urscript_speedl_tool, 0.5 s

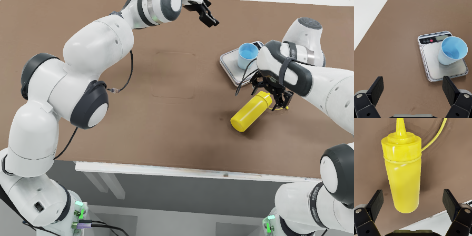R 307 1068 561, -18 96 -21, 70 -2 -71, 88. L 132 947 850, 62 77 17, 26 0 -96, 88. Camera 1162, 0 91 42, 100 0 0

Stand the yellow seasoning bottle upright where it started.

speedl(in_tool([-0.002, -0.001, 0.011, 0.00, -0.03, 0.00]), a=5) # right
rq_move(0) # right
speedl(in_tool([0.000, 0.000, 0.000, 0.00, 0.00, 0.00]), a=5) # left
rq_move(0) # left
